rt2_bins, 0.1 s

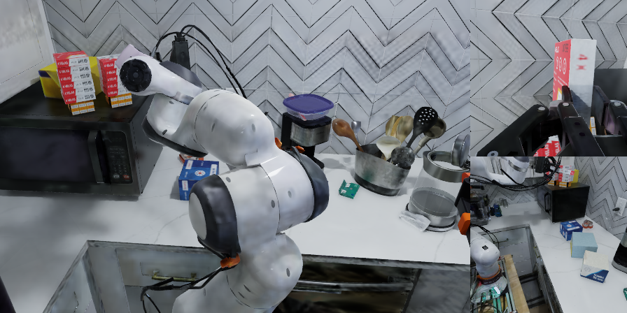R 560 184 486, 95 -3 -32, -32 -7 -95, 26. Camera -502 21 835, 86 -5 -51, -5 -100 1

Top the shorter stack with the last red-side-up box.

0 137 143 139 128 129 138 255
